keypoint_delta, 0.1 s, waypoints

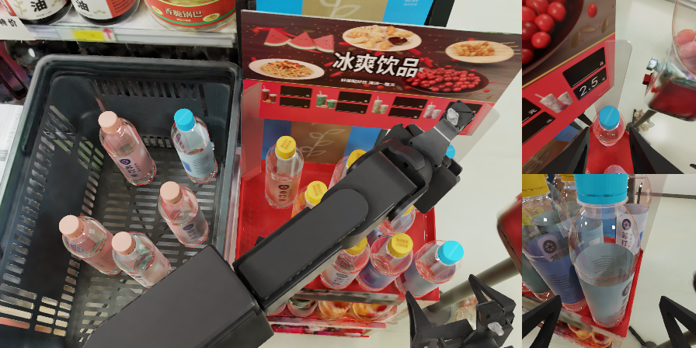R 271 759 138, -24 34 91, 97 1 25, 99. L 242 623 300, 64 57 52, 64 -1 -77, 39. Camera 870, 0 92 40, 100 0 0

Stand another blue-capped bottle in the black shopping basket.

R500500500504500501496500499 L508519505503501497497500504
